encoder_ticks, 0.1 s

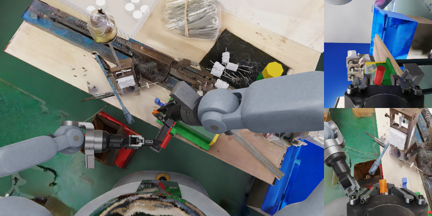R joints -129 -57 72 126 108 -13 16, 329 25 204, 16 51 -85, 88 -47 -12, 16. L joints 34 -29 53 -97 70 -23 -31, 249 19 94, 7 -96 -28, -1 28 -96, 44. Camera 116 -6 1044, 27 2 -96, 7 -100 0
584,1403,2867,3485,3277,1897,2236,16,2434,1718,2653,939,2839,1785,1696,44

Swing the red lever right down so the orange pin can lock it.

536,1342,2891,3453,3307,1893,2287,1,2445,1748,2639,933,2845,1777,1675,46
